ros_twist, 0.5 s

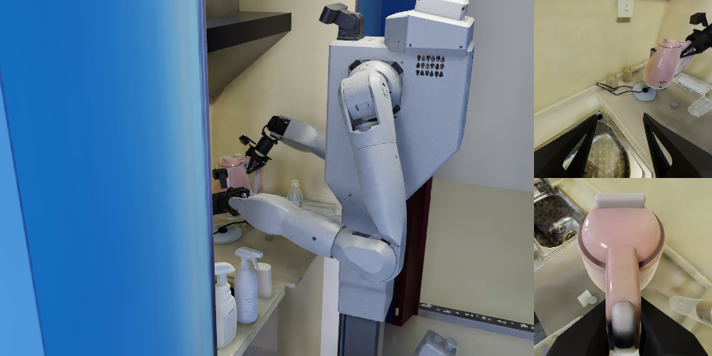R 551 -257 244, 43 48 -77, 74 -67 0, 24. L 475 172 280, 71 -59 -38, -64 -77 0, 69. Camera -316 1677 984, 35 -87 -34, -93 -38 0

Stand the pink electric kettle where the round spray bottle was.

right_twist: {linear: {x: -0.088, y: 0.081, z: 0.023}, angular: {x: 0.00, y: -0.02, z: 0.09}}
right_gripper: {position: 0.000}
left_twist: {linear: {x: 0.000, y: 0.000, z: 0.000}, angular: {x: 0.00, y: 0.00, z: 0.00}}
left_gripper: {position: 0.070}
